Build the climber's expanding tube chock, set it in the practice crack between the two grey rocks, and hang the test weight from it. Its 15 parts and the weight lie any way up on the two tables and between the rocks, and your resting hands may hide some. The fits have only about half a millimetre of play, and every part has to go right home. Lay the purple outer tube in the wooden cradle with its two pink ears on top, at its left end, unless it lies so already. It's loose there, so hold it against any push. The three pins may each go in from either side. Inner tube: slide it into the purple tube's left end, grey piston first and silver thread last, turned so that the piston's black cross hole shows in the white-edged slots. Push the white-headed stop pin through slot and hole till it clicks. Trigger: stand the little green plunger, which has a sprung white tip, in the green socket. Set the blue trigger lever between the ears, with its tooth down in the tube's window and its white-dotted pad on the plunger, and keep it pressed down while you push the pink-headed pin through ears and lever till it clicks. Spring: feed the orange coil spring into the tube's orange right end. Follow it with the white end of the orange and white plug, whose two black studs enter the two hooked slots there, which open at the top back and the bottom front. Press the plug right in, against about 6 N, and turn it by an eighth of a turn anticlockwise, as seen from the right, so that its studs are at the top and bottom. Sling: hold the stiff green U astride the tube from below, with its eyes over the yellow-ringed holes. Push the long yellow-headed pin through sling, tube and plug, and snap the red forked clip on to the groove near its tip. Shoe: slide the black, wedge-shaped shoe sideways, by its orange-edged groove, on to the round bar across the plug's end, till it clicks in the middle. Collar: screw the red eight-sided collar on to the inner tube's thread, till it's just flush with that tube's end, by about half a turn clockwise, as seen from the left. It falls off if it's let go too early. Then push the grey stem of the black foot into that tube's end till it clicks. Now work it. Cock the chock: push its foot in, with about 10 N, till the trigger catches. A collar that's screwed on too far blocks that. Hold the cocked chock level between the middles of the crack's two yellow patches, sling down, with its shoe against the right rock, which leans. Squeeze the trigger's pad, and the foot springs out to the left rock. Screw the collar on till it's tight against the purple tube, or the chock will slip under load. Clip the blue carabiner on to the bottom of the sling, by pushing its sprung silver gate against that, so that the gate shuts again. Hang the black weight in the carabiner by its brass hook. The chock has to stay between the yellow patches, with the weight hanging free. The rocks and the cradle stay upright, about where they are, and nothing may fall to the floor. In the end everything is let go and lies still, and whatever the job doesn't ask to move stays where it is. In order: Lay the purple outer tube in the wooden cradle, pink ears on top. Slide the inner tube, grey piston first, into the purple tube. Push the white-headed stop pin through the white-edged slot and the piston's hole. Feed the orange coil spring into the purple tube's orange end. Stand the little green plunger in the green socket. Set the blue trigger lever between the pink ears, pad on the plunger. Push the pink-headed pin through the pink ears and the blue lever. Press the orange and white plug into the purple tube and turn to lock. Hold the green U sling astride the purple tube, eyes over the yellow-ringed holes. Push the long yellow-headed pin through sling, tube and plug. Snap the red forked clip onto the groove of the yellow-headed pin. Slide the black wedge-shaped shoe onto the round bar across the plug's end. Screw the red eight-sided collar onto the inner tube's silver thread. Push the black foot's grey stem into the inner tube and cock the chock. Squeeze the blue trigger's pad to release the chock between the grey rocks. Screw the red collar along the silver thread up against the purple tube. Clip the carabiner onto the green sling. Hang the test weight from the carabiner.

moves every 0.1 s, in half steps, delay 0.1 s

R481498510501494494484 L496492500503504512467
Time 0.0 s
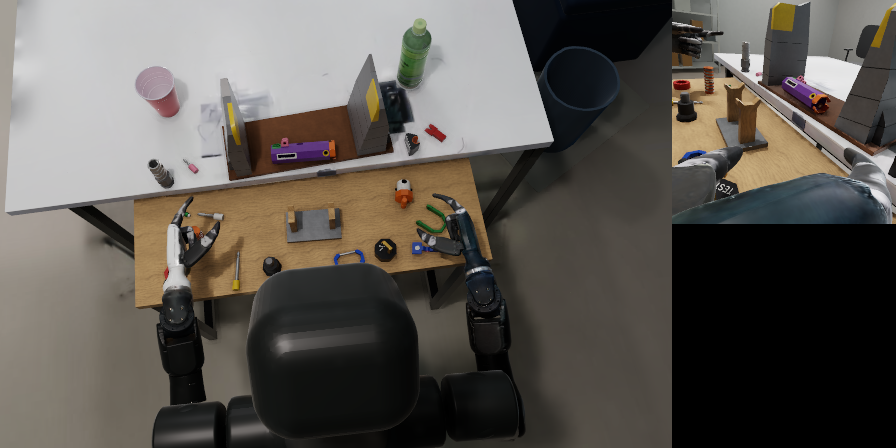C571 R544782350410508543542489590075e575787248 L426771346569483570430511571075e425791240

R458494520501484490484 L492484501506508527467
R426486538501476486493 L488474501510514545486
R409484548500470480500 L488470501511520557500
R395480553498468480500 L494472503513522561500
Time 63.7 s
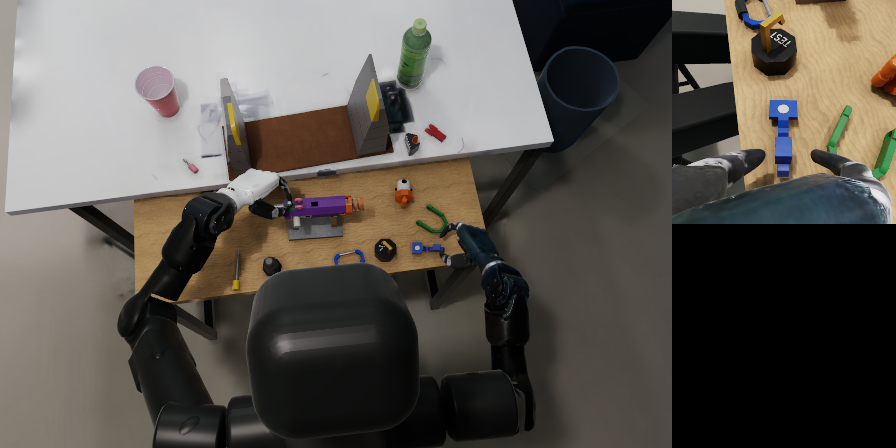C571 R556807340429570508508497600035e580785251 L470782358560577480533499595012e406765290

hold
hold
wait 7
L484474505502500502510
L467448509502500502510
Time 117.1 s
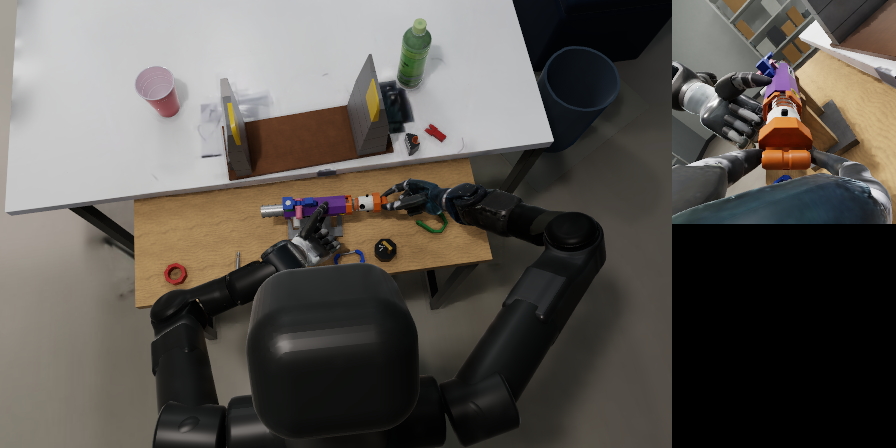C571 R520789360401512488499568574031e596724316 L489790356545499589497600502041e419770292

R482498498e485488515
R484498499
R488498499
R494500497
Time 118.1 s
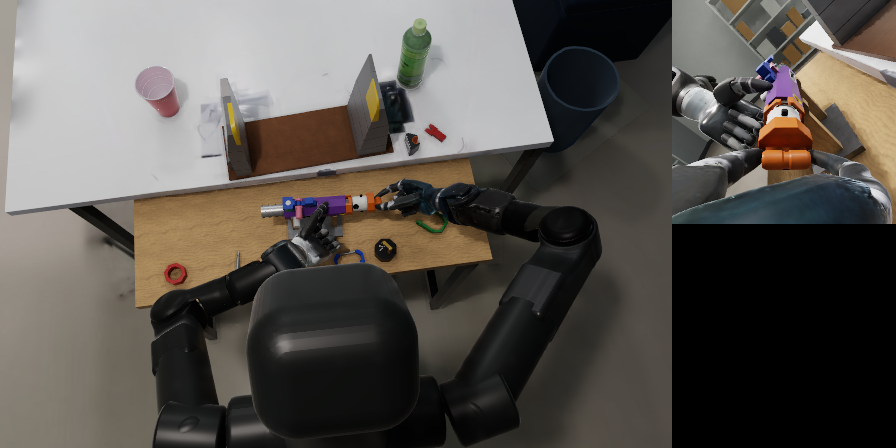C571 R517788360401511488499568573031e594723318 L489790356545499589497600502041e419770292

R492502497
R492500499
R492500499
R492500499
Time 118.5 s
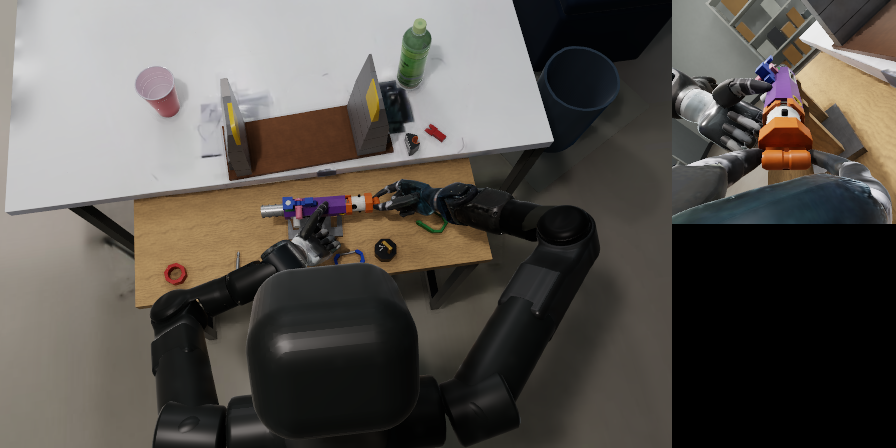C571 R516789360401511488499569572031e593723319 L489790356545499589497600502041e419770292

R490502497
R488500499
R486500497e487494509
R490500497
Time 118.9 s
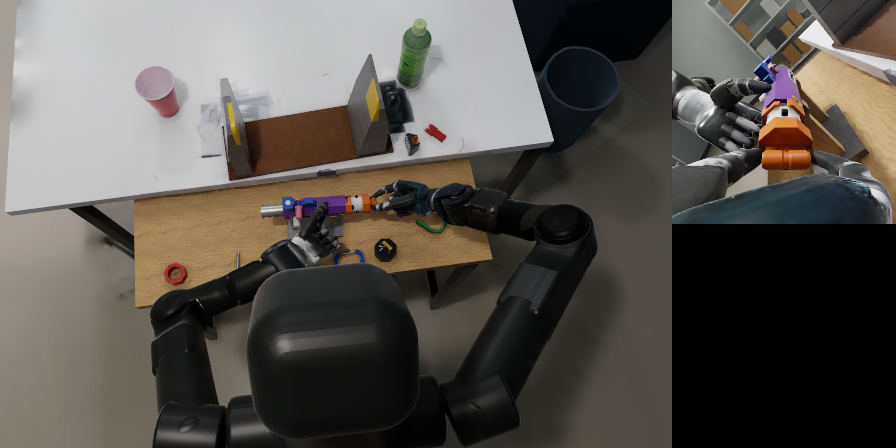C571 R515789360401511488499569572031e592723319 L489790356545499590497600502041e419770292

R496498500
hold
hold
hold
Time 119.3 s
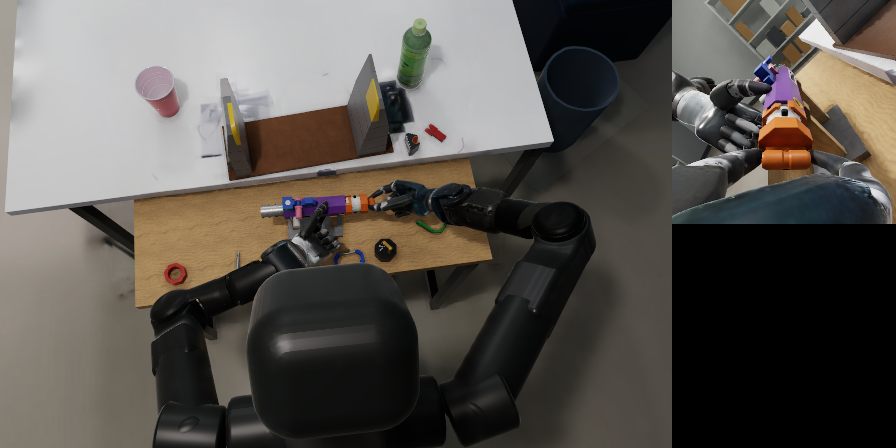C571 R514789360401512487499569572031e591723320 L489790356545499590497600502041e419770292

R488500499
R478500498
R474500498 L502502500
R482500496
R484500497 L504500500
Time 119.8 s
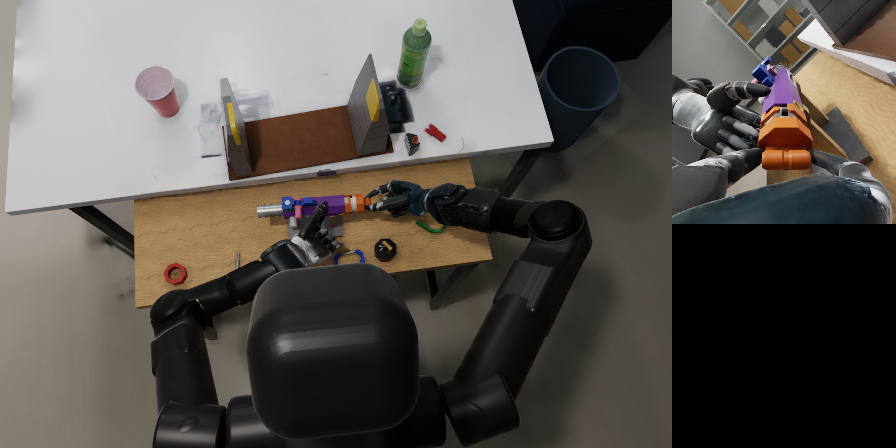C571 R512789360401512488500569572031e590723321 L489790356544499590497600502041e419770292

R478500496 L506500501
R472500493 L506500499
R471502491 L508498499
R471502489 L510500497
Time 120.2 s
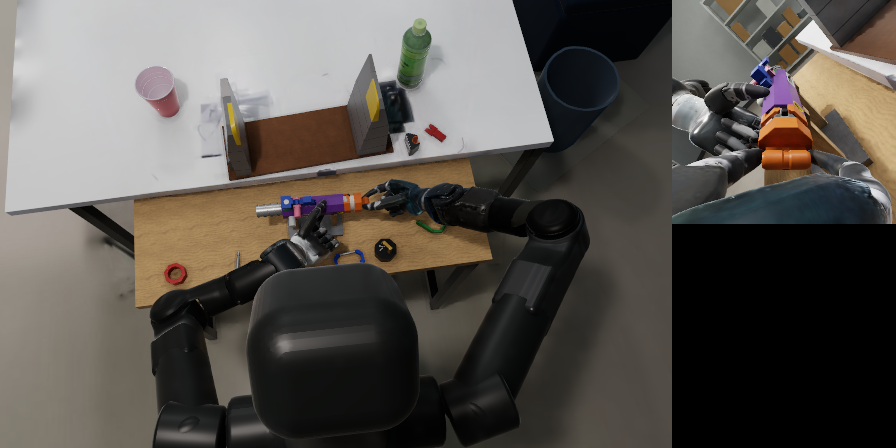C571 R510789360401513489501569572031e589723321 L488790357543499590497600503041e419770292

R477502490 L510500497
R481502490 L510500497
R485502491 L510500497
R485502491 L510500497
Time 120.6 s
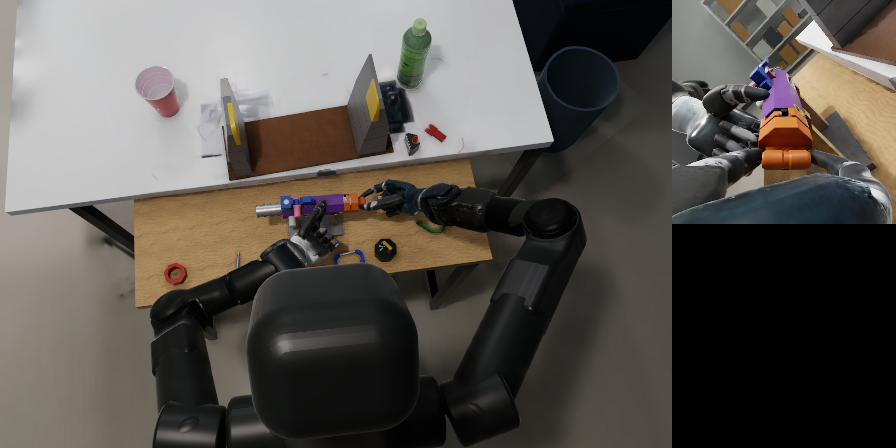C571 R508789360401513489501569573031e588723322 L488790357543499590497600503041e419770292

R485502491 L510500497
R487502491 L510500497
R487502491 L510500497
R487502491 L510500497
R487502491 L510500497
R487502491 L510500497
R487502491 L510500497
R487500491 L510500497
R487502491 L510500497
R491502491508496503490 L510500497
R495502493518498502490 L510500497
R495502491522498504490 L511500495
R495502491522498504490 L511500495
R495504491522498504490 L510500497
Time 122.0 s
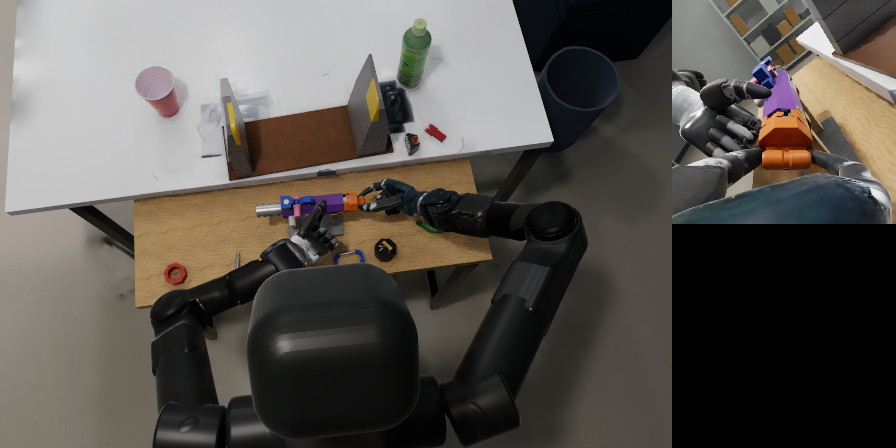C571 R508789360401514490500559581031e589725321 L488790357543499590497600503041e419770292

R495504489522498504490 L510500497
R493504489522498504490 L511500495
R489506487520498504490 L511500495
R489506487520498504490 L511500495
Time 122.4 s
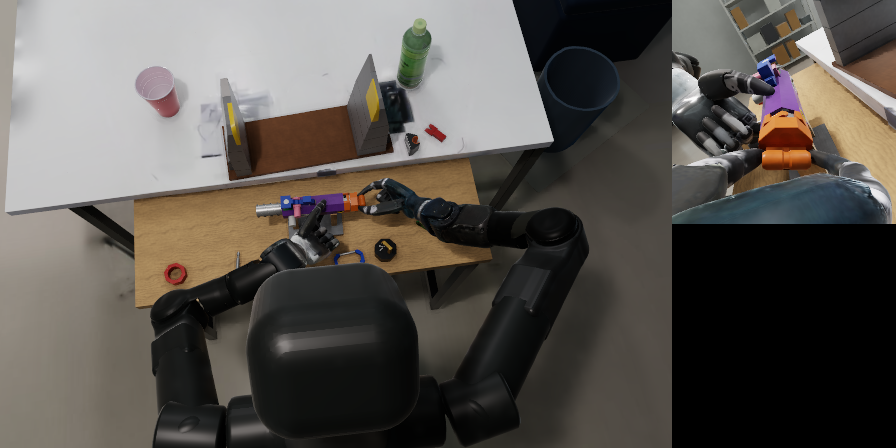C571 R508789360401514492499544590031e590728319 L488790357543499590497600503041e419770292

R487506487522496504490 L509500495
R487506487522496504490 L508502497
R489506489520498504490e506542478 L508502497
R489506489522498504490e508548475 L511500495
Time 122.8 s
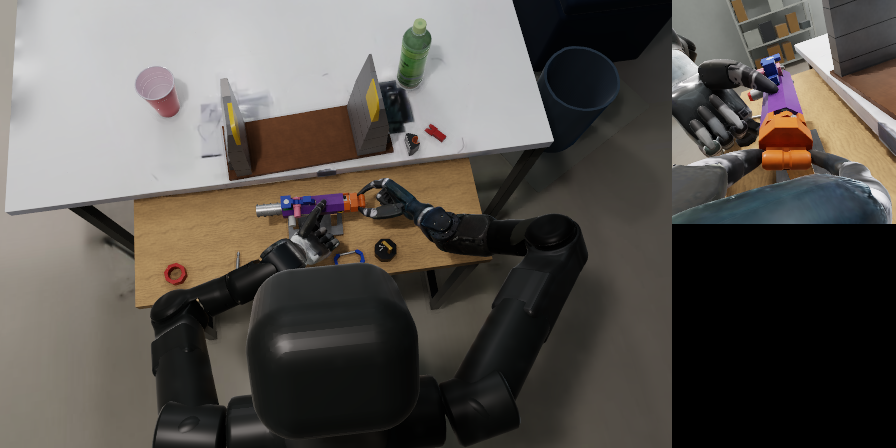C571 R508789360401514494498528596031e591732317 L488790357543499590497600503041e419770292

R491508487522498504490 L511500495
R491508487522498504490 L509502495
R491508487522498504490 L509502495
R489506489522498504490e503548472 L509502495
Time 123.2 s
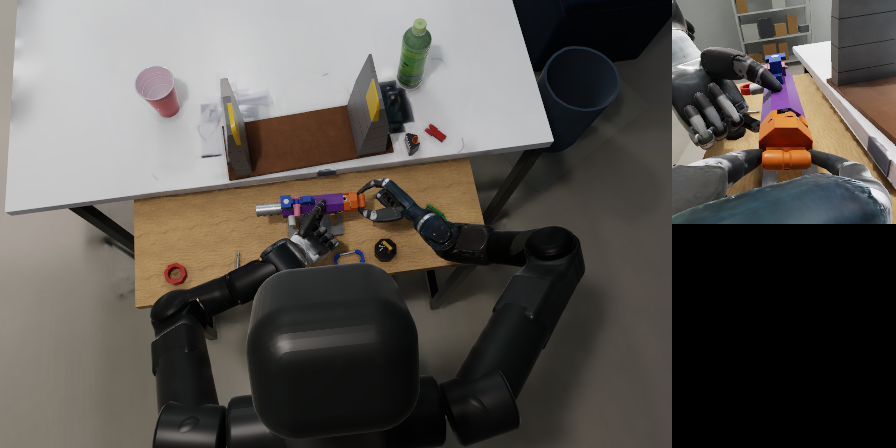C571 R508789360401514496498511599031e592739314 L488790357543499590497600503041e419770292

R489506489522496504490e503552468 L509502495
R491510487520498506490 L509502495
R489508487520498506490 L509502495
R489508487512498503490 L509502495
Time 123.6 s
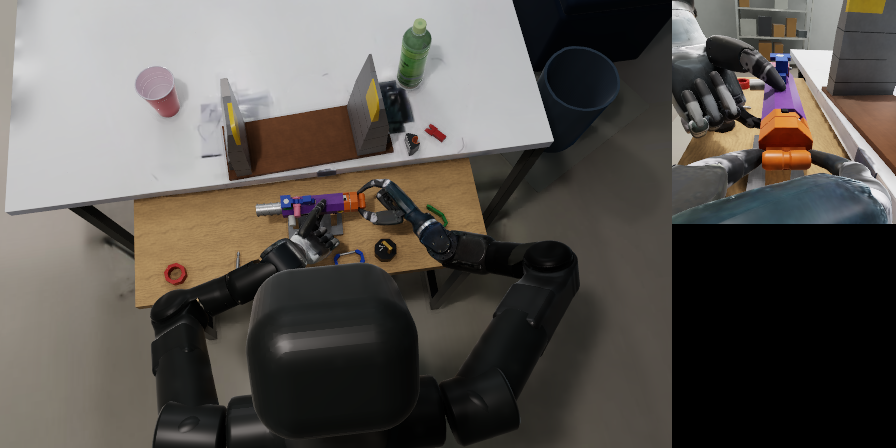C571 R508789360401513498498494600031e593746309 L488790357543499590497600503041e419770292

R489508489e497522488 L509502495
R489506489e499516490 L509500495
R487504489 L508500497
R487504489 L508502497
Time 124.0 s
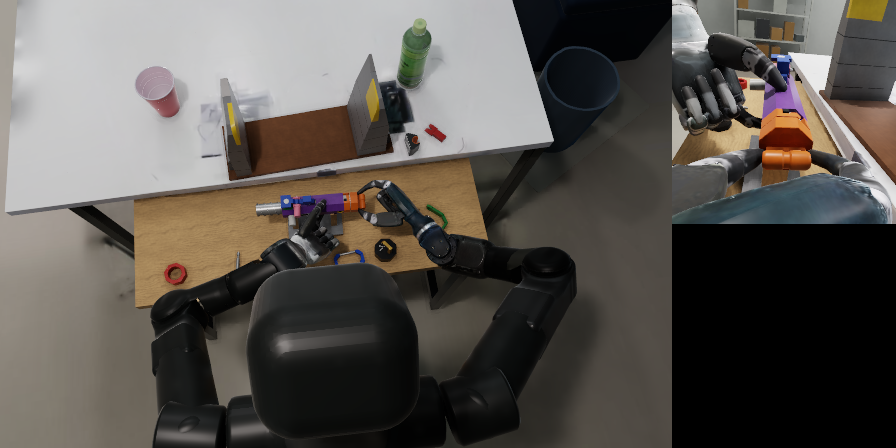C571 R508789360401512499498490600031e593748308 L488790357543498590497600503041e419770292

R487502489 L509502495
R487502489 L509502495
R487502491 L509502495
R489504491 L509502495
R489504489 L509502495
R487502489 L508502497
R487502491 L508500497
R487502491 L509500495
R495504489 L507502495
R501504490498496498490 L505502494
R507504493 L503500494
R511502495e514514479 L500500496
R514502497498498500490e514518473 L498498498
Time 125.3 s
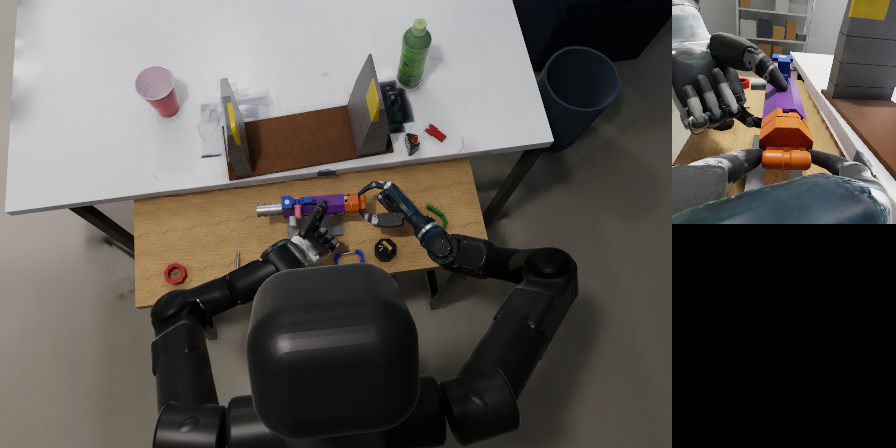C571 R509789360401513498497491600031e594749307 L488790357544499590497600503041e419770292

R518506496 L494498499
R514508495 L494498499
R508506499 L492498501
R506506499 L492498501
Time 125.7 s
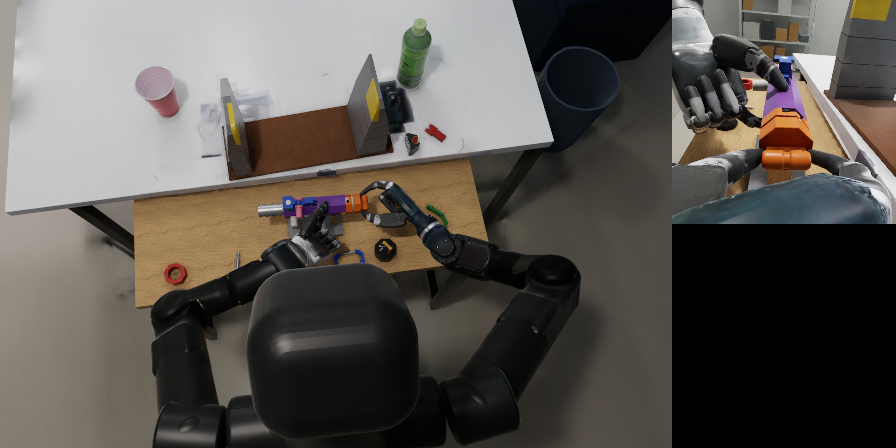C571 R510789359401511497496492600031e595750304 L489790356545499590498600503041e419770292

R504504496 L492498501
R504504496 L492500501
R504506498 L490498501
R506506499 L492498501
R504504498 L496498502
R504502500 L496500502
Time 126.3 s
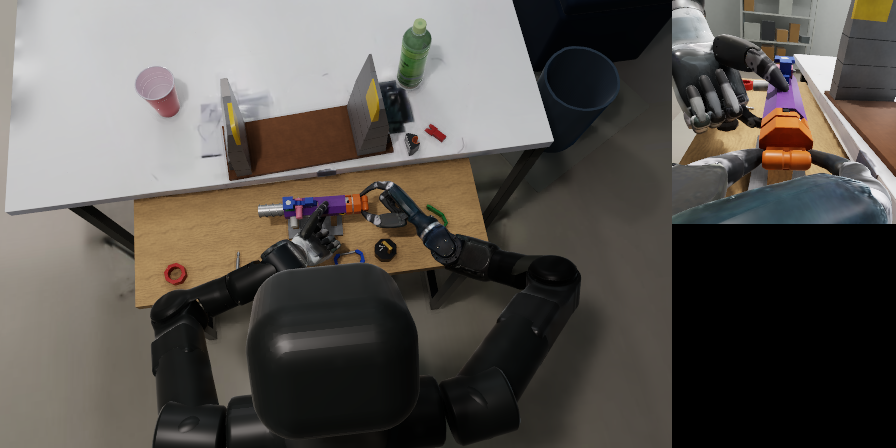C571 R510789359401511497496492600031e595751304 L489789356545499589498600503041e419770292

R504502500 L496500502
L496500502
L496502502
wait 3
R502502500498500498523 L498502502500500500520
R502500500498500498523 L498502500500500500520
R500500502498500500514 L498502500500500500511
R494496501500500502505 L502500500500500500505
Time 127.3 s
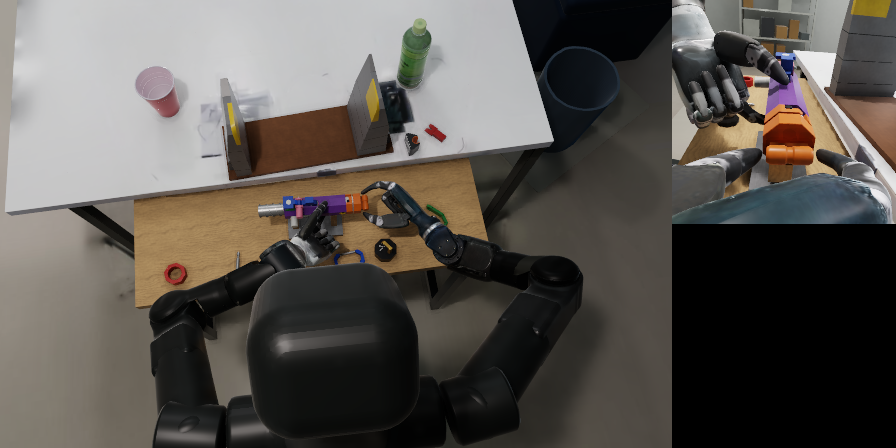C571 R511789359401513497496492600042e596750304 L489790356545499589497600503049e419770292

R492496499
R494498499
R494498499
R492498499
R490498499
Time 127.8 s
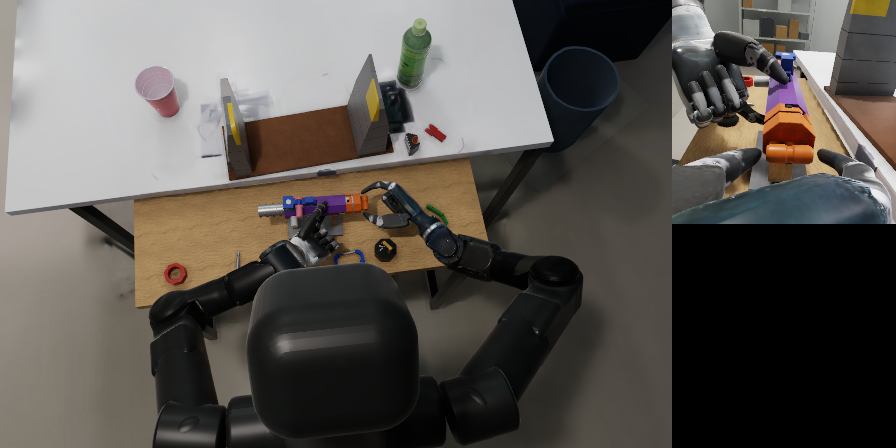C571 R511790359401513497496493600043e596750304 L488790356545499589497600503050e419770292

R492498499
R496498500
hold
hold
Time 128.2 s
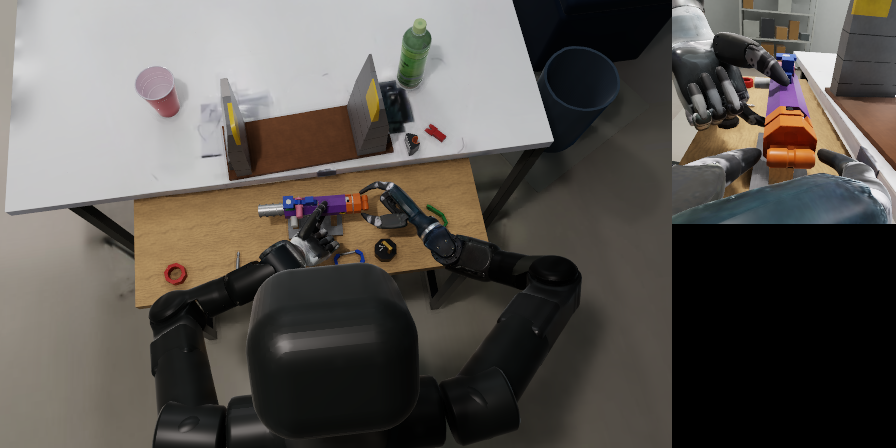C571 R510789359401512497496493600043e596750304 L488790356545499589497600503050e418770292

hold
R520478496502498500529 L488500479506500501500
R541458492502498502529 L474500455510502501500
R560438483510494497514 L466498429522510502500
R564424478519490490500e568442464 L463490416534514501500
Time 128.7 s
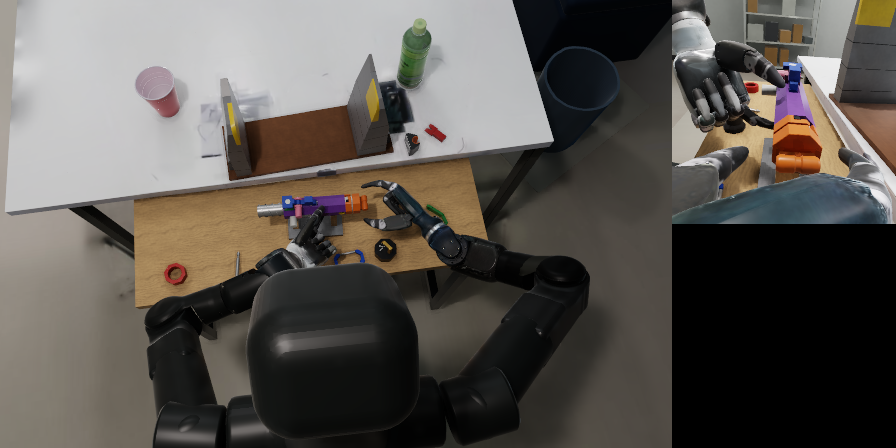C571 R513785357401512495494492599068e599747303 L486788351546492588497599511051e415772287

R569428488528496478500e566438464 L466492413538518505500e439532394
R580446503531506471500 L470494415537520509500e448526391
R591476514521516466500 L471494417535518511500
R596488525517526467500 L473490417537518515500
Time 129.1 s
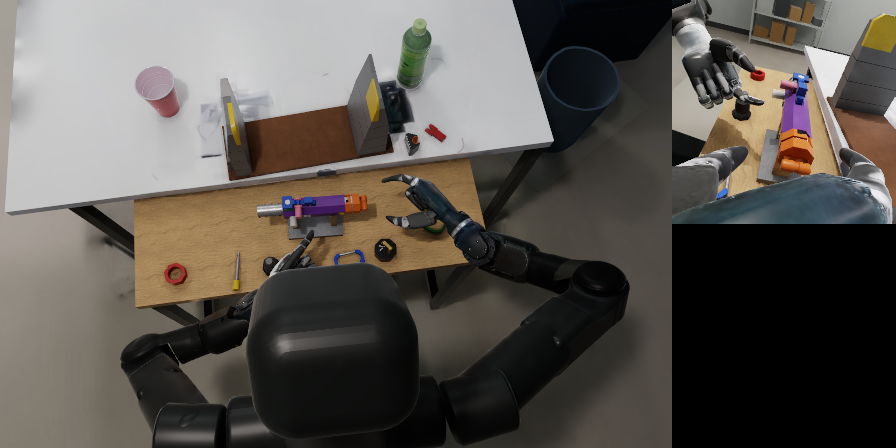C571 R525773355404526496490476597069e610736297 L480783337557468576496591541051e404776270

R600508523507532470500 L476490415534520521500
R599526517498536474500 L478494416532518525500e453486423
R594544508490540479500 L477496418532516529500e457484426
R586554500485540485500 L475500419530516529500
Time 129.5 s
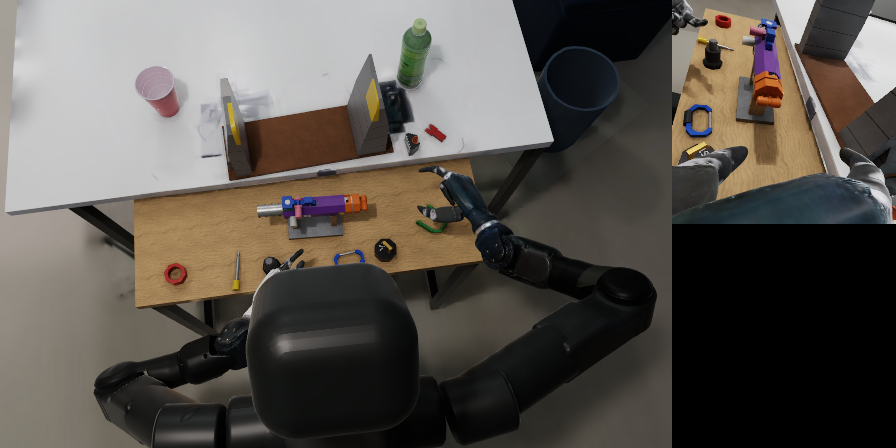C571 R543775360412543519507472596069e615730293 L476778322572459557490574566051e394773257

R571566490479538488500 L475502423529516535500
R560574483477538492500 L472504429528514541500
R540582476474538494500 L472506435528512543500
R525588470472538493500 L471506441528510543500
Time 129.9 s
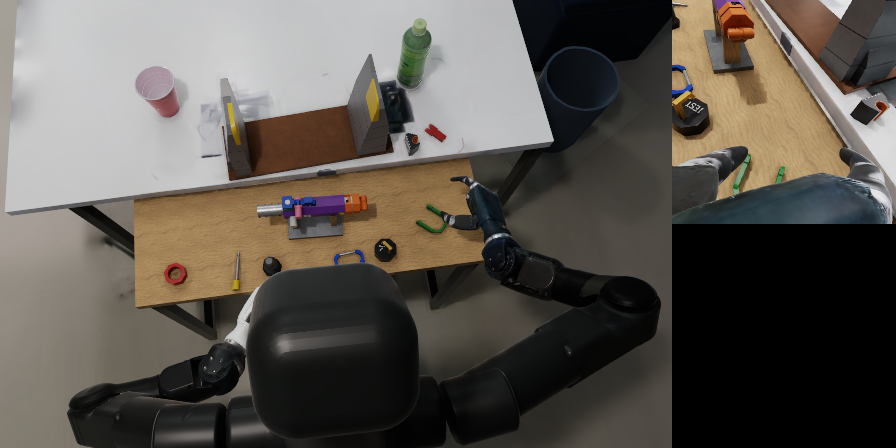C571 R558787360425554537533483593069e616732290 L471776309586467539482552584051e385767247

R497594470474532494500e466550525 L469508447528510547500
R478598474476526494500e453558536 L468508453528510549500
R463576487484514495500 L465506463530508549500
R458548500492508495500 L465506467532508549500e472458475
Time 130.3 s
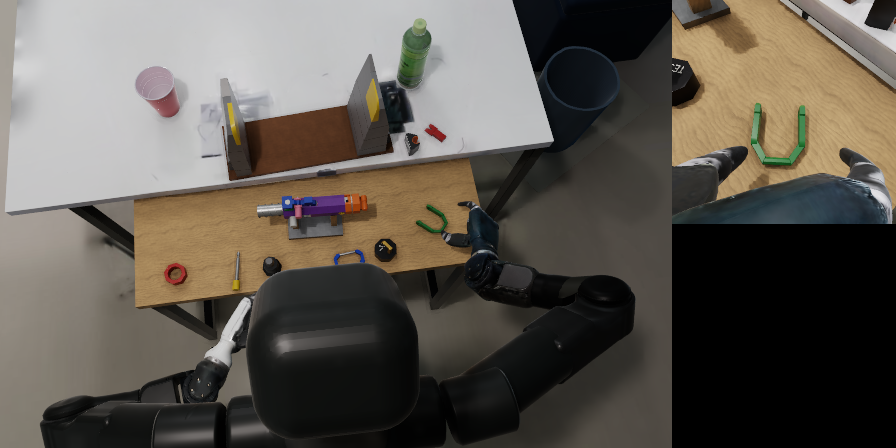C571 R561805355438565543554496584069e611740293 L466776299596490527476523594051e378759242

R470528499494504499500 L466504473534508549500
R482510500e484496523 L466502479534506549500
R494500503e492484523 L467496485536508549500
R501494508 L469494489536508547500
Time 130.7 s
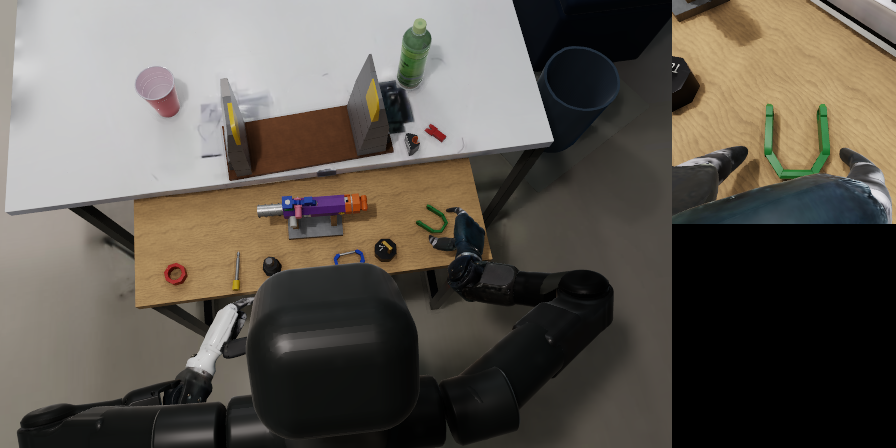C571 R556811354439568541555499583069e606745296 L460775295596518523479489597051e373751239

R503490510 L470494493538508548500
R504496504 L474492496540510548500
L478490496540512546500e488470483
L482492498540514544500e493480461
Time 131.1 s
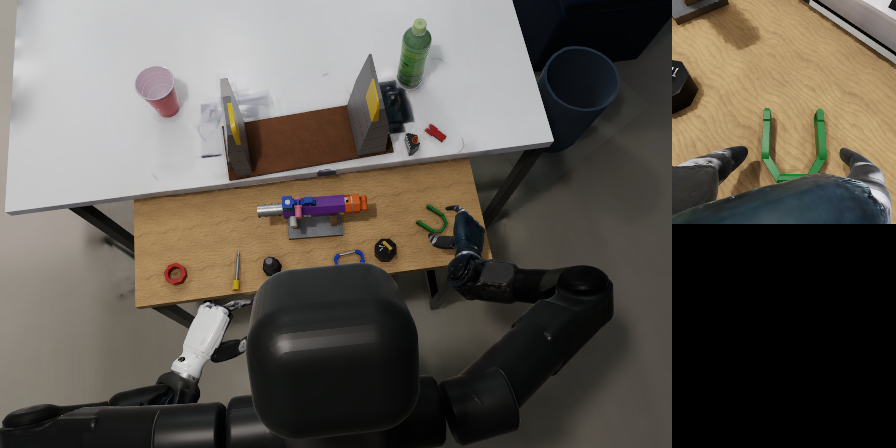C571 R555810355439567542555498583069e606744298 L455773293587542526495456590051e370744238

L482496500540514546500
L482502502538512546500
L486504503540516546500
L490508501540518546500
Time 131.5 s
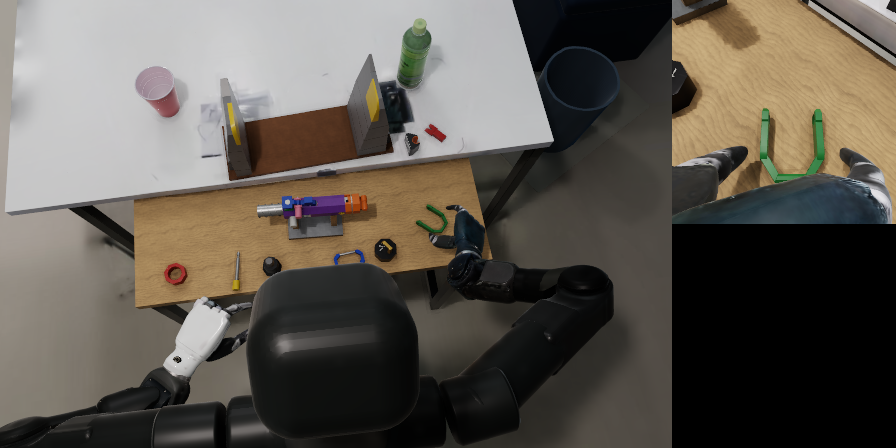C571 R556810355439567542555498583069e606744298 L454771292574559532523433571051e369741233

L494516503538520546500e499494490
L493520507538522546500e501502490
L491530509534520545500
L491536511532520547500
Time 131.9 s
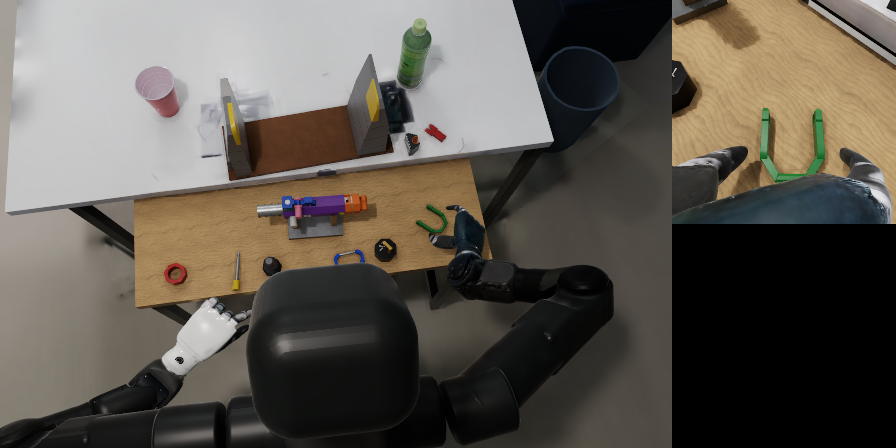C571 R556810355439567542556498583069e606744298 L454774292558571540556430544051e368740233

L488542517530520547500
L488544523530520547500e508518503
L483552529526518547500e510524501
L477554534524514544500
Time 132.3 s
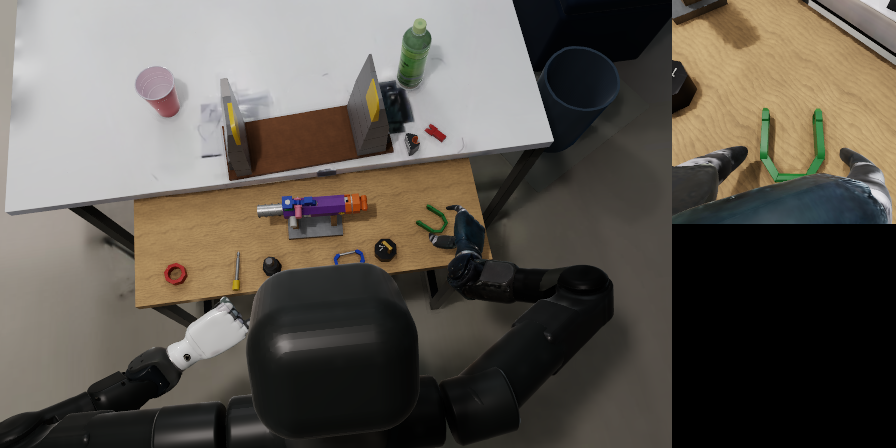C571 R556810355439567542556498583069e606744298 L452783294539578549583447518051e369741235

L472556538520512546500
L470554545520512546500
L467552551518510546500
L463552555516508546500
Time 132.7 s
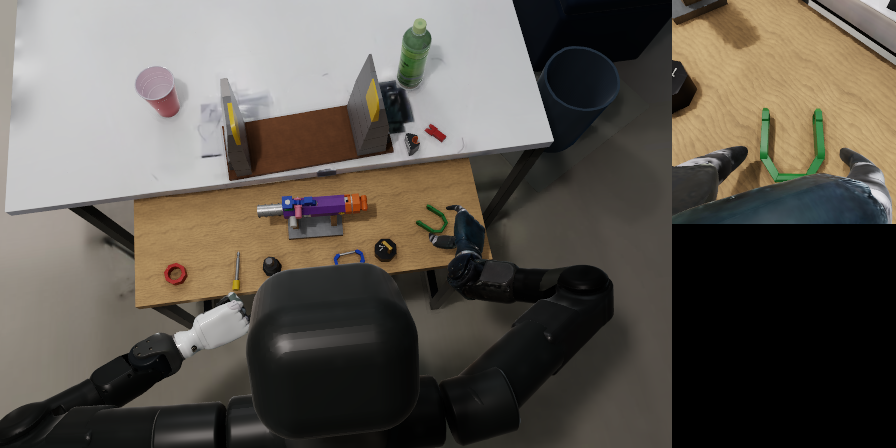C571 R556810355439567542556498583069e606744298 L447795301518580558597476504051e370744240

L464552561514506541500
L464554565513502537500
L475544554510500527500
L484532539507500517500
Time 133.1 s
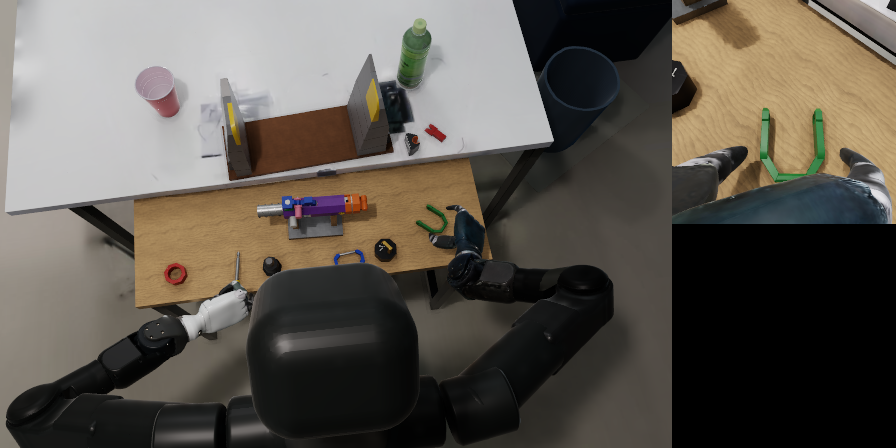C571 R556810355439567542556498583069e606744298 L440806311497576565600504499051e372748247

L494516522503502506500
L497506508
hold
hold
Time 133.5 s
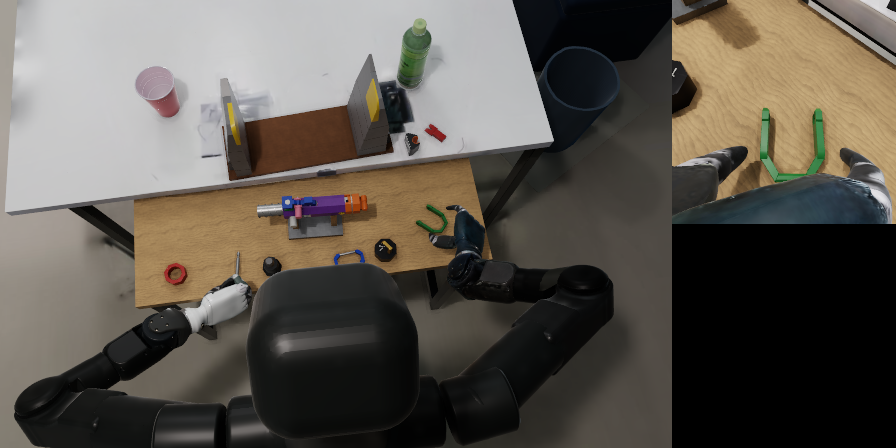C571 R556810355439567542556498583069e606744298 L438809315493574566600509499051e373750249

hold
R496508502 L502510504500500502480
R492516503 L501516506500500500480
R490518503 L505516507500500500491
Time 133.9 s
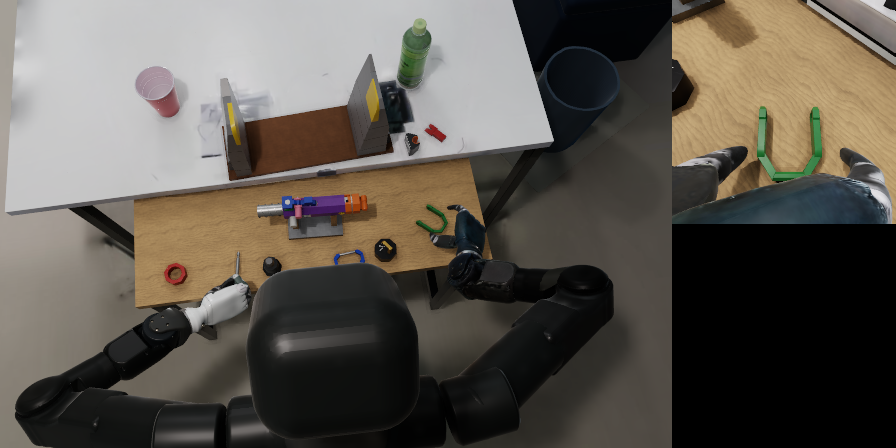C571 R556810355440567543556497583069e605744298 L438810316493574566600510499042e373750250

R486514499 L504510504
R490512499e489498513 L504510504
R492514501e489498515 L501512506
R489510507 L502516504
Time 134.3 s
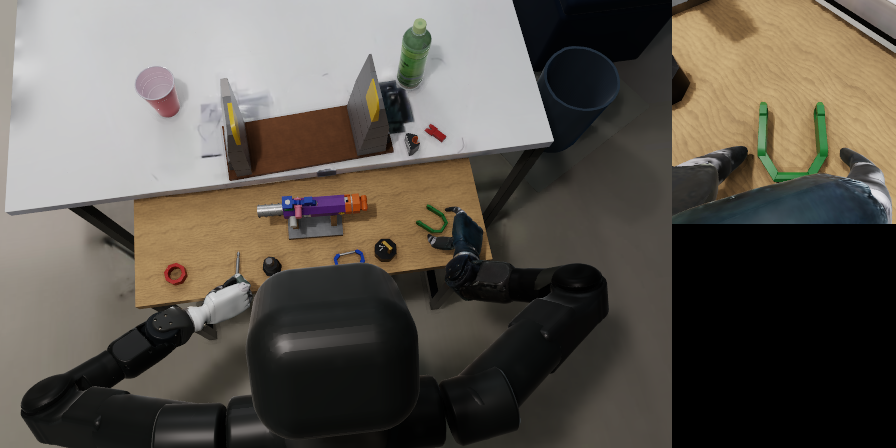C571 R556814355440568542556498583069e604745299 L438813317493574566599510499037e374752250

R487506509 L503512506
R490504503 L502506504
R492502501
R494500501
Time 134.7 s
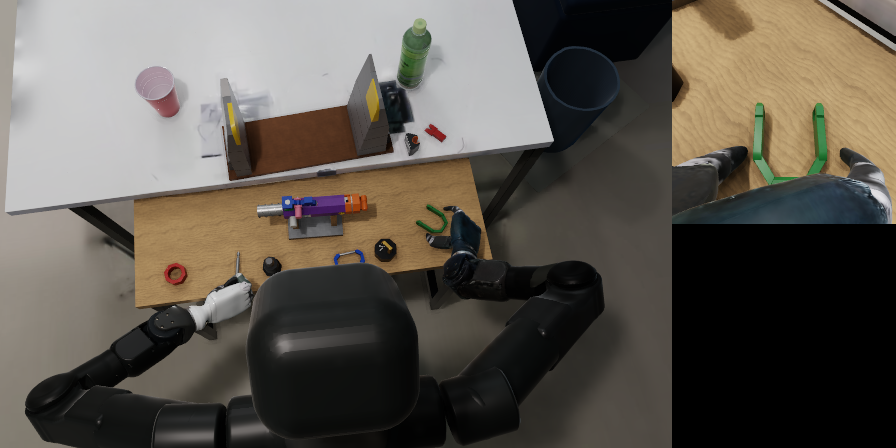C571 R555815356440568543556497583069e602746300 L439814317493574566599510499037e375753251

R494500499
R496500500
R494500499
R496500500
hold
R498500500502498500460 L500502500500500500464
R500500500500498500460 L500500500500500500465
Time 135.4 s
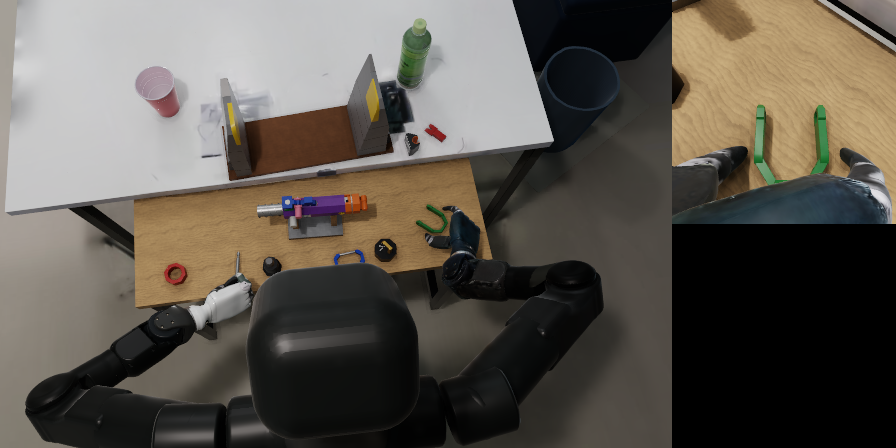C571 R554814356440567543556497583062e602746301 L439815317493574566599510499026e375753251

R500502500500500500460 L500498498500500500489
R502502500500500500460 L500498500500500498489
R502502498500500500460 L500498500500500498489
R502500500500500500460
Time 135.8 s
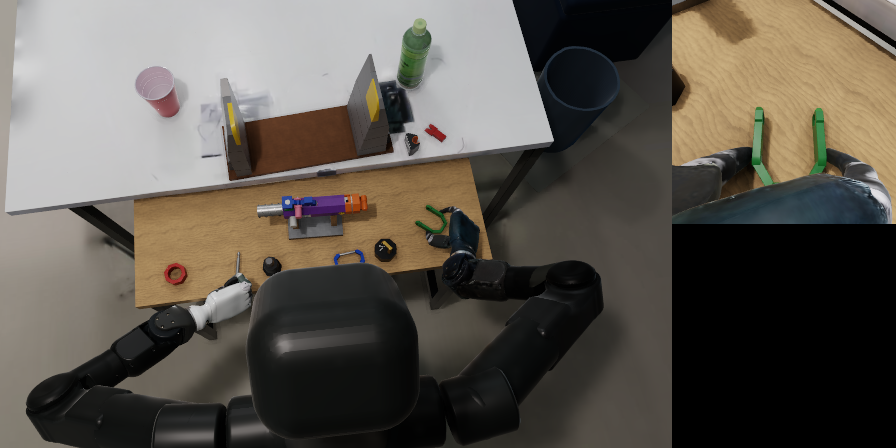C571 R554814357439567543555497583053e602746301 L439815317493574566600510499014e375753251

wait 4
R504476500500500502490 L504476498
R506450501499500506490 L508450499500500496490
R504436504506492525490 L531426495505502484490
R499432510510484541490 L551412497510502475490
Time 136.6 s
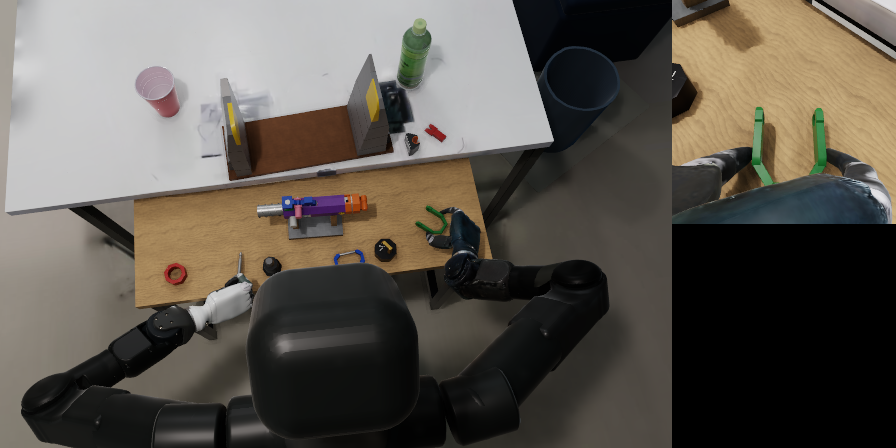C571 R553810356435564541554501584053e605743300 L441809316496575566600506498015e374752251

R493438509514478539490 L567414492509504469490
R487444511517476534490 L573422491507506466490
R470448515519472530490 L575428495509506467490
R456450516522470528490 L580428499509504467490
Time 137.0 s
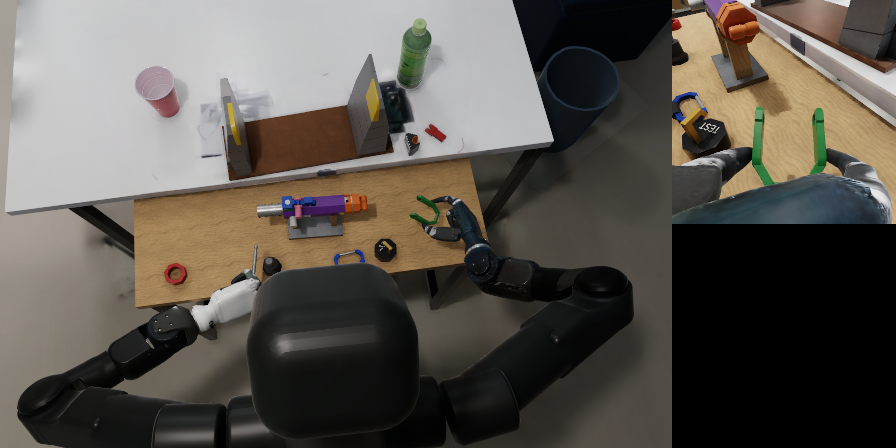C571 R547798357413538531536506593053e610738296 L453793315513570570599486496015e374752251

R450464522524472526490 L586436506507502465490
R445476527526472524490 L589442510507502465490
R426516521518476522490 L593462520505500464490
R410544516510480519490e431598508 L598474527503496464490
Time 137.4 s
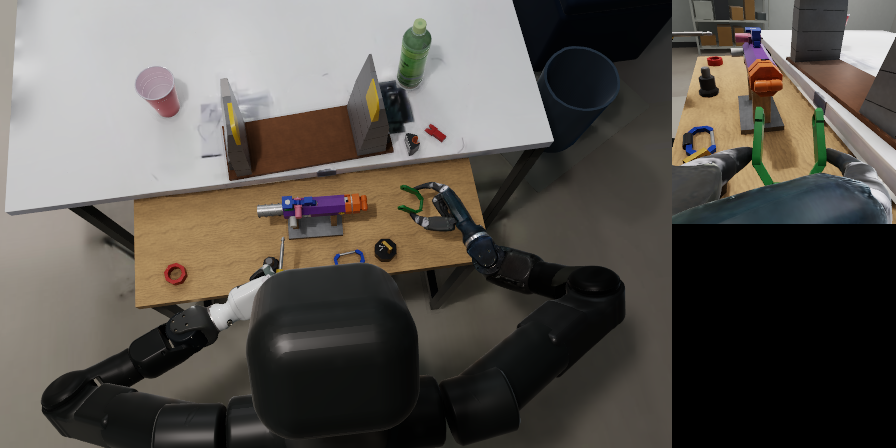C571 R538791361403518517516494599053e607742297 L469781316530561573593463493015e381761253

R392560498500480518490e421604503 L599500533501492468490
R383564483492484519490 L599516533499490470490
R380558473489482515490 L600536527494490475490
R376542473491480515490 L599548521492492479490
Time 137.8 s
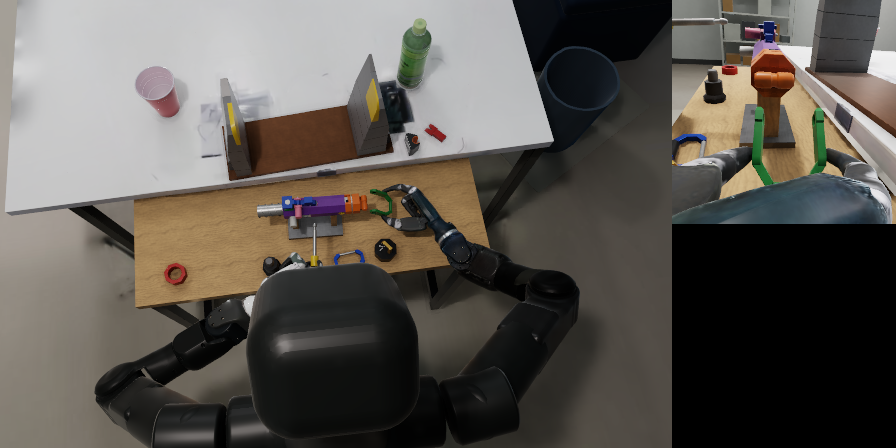C571 R520801362400508504504494600053e594757299 L487781323538553576583444497015e398776258

R405510481495486512490e442550495 L574544521491494485490
R435486490497492510490e469532491 L552534523493496491490e573536497
R467492489495496506490 L525516514e541520494
R490498497 L507506507
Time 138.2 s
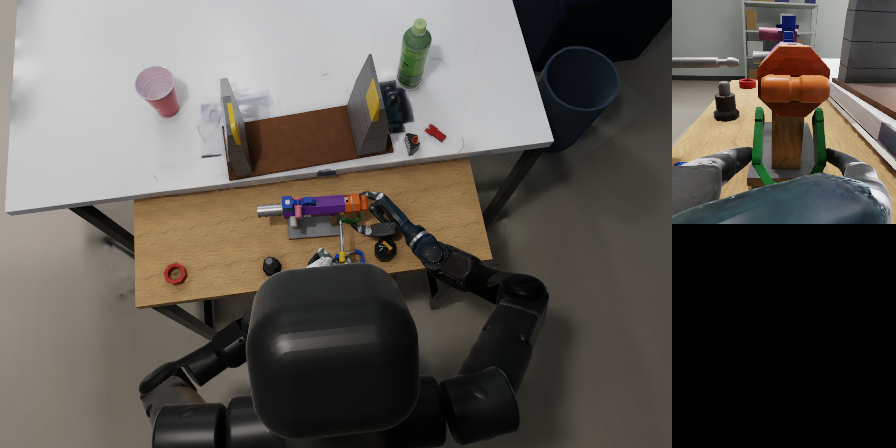C571 R505803358400502495495498600053e585765299 L500788327540553575578437503015e413785258

hold
hold
R500496502
R500496502
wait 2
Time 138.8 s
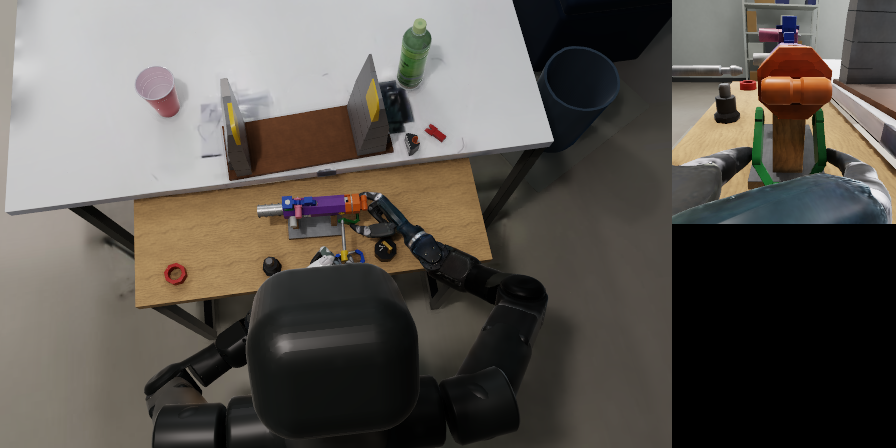C571 R504803358400501495495499600053e584765299 L501788328540553575577437504015e415786258

hold
R500492502 L502498502498500500490
R500484504500502500490 L504496504
R500480504 L504494504498498500490
R504478504e510508483 L503492506496498498490
R504478504e508510481 L504492504
